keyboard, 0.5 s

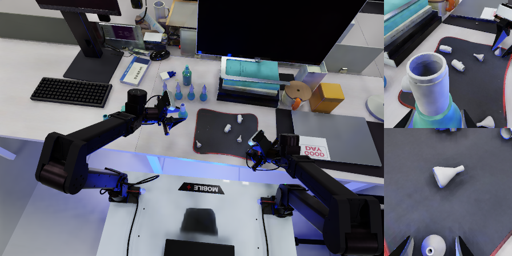R 262 804 347, -50 71 50, 70 -1 71, 37. L -29 670 438, 92 32 24, 25 0 -97, 38. Camera 819, 1 87 49, 100 -1 0

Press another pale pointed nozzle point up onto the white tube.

R> f1 s1 e1 x37 L> x38
